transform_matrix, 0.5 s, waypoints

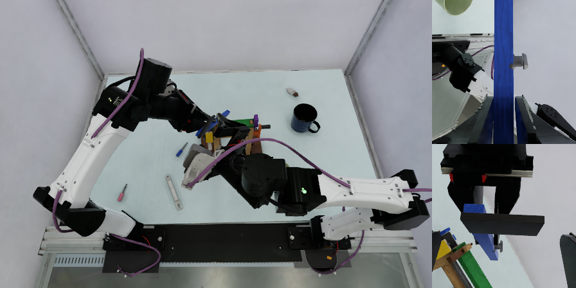R 148 35 432, 75 66 -2, 45 -49 75, 85. L 229 44 365, 34 -66 -67, 44 -51 74, 14. Camera -185 7 961, 50 2 -87, 0 -100 -3
right matrix: -0.484 0.447 0.752 0.148 0.571 -0.490 0.658 0.035 0.663 0.748 -0.018 0.432; gripper: 0.085
left matrix: 0.827 0.444 0.344 0.229 0.550 -0.512 -0.660 0.044 -0.117 0.736 -0.667 0.365; gripper: 0.014

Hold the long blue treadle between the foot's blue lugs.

right matrix: -0.477 0.446 0.757 0.162 0.556 -0.514 0.653 0.042 0.681 0.733 -0.003 0.431; gripper: 0.086
left matrix: 0.828 0.442 0.345 0.229 0.548 -0.510 -0.663 0.044 -0.116 0.738 -0.665 0.365; gripper: 0.000
